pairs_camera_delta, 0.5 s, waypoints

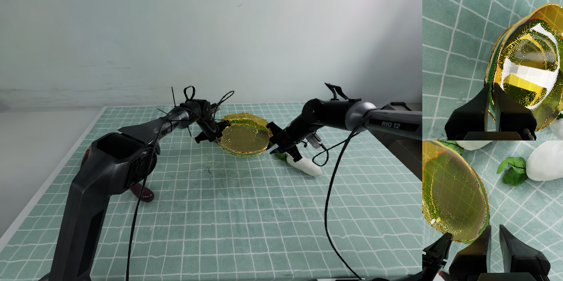R 215 32 583, -21 44 87, 54 80 -27, 13. L 28 -4 682, 31 42 85, 88 -48 -9, 5. Camera 539, -2 -70 -71

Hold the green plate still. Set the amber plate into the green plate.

R: position x=+0 y=+0 z=+0 rotation rx=+0.1 ry=+0.0 rz=+0.0 grip=+1 | L: position x=-7 y=+10 z=-10 rotation rx=-1.1 ry=-0.2 rz=+0.4 grip=-5
